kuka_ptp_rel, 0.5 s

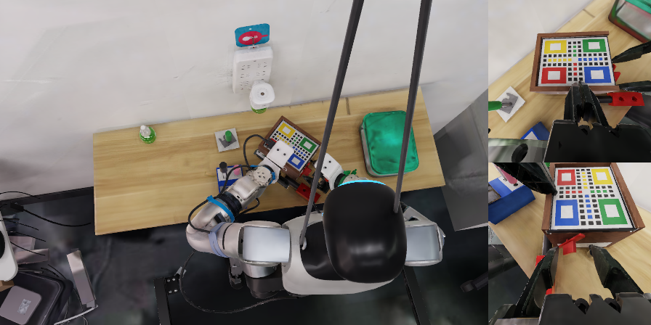R joints -13 -27 48 1 22 24 5, 232 -10 49, 46 62 -64, 79 -61 -2, 46. L joints -16 45 -45 -13 -42 30 7, 254 73 86, 56 -46 -69, -63 -77 0, 0. Camera -71 178 1220, 27 0 -96, 0 -100 0

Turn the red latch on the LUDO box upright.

R: PTP_REL {A1 0.93, A2 0.20, A3 0.56, A4 -2.02, A5 -0.24, A6 1.19, A7 -1.39}
R: GRIP(46.3)
L: PTP_REL {A1 -0.05, A2 -0.02, A3 0.01, A4 0.05, A5 -0.01, A6 0.01, A7 -0.03}
